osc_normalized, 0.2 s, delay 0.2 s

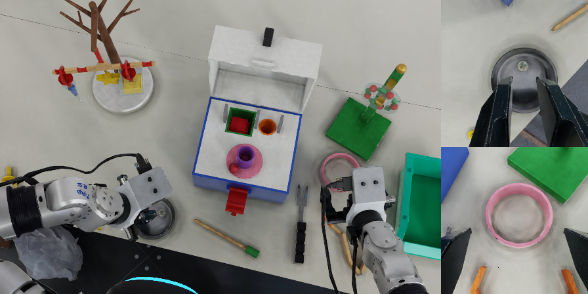R 330 -237 49, 72 22 -66, 29 -96 -1, 79. L 223 98 72, 25 -33 -91, -79 -61 1, 20. Camera 74 -52 946, 30 6 -95, 18 -98 0

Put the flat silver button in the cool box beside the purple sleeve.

[0.000, 0.000, 0.000, 0.000, 0.000, 0.000, -0.95, -0.013, 0.006, -0.028, -0.001, 0.001, 0.006, 0.50]
